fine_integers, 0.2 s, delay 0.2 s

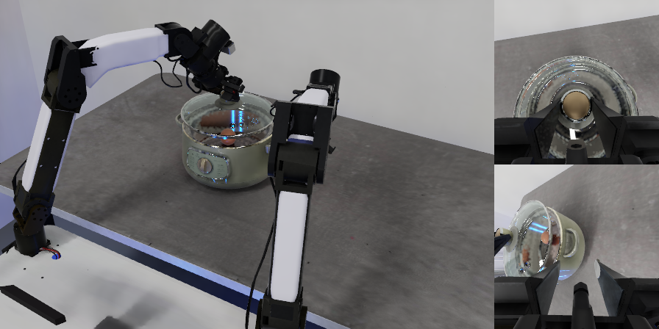R 451 -91 166, 43 54 -72, 10 -82 -56, 52. L 489 101 209, 62 -11 -78, -18 -98 -1, 45. Camera -586 -576 842, 72 42 -55, 50 -86 0
45126,-9086,16612,-24614,517,-6064,5209,48948,10120,20893,28998,-2721,10290,4502

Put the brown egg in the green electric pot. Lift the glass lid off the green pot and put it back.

47241,-9334,16440,-24277,1197,-5993,5224,48958,10060,19806,28923,-2666,10331,3490
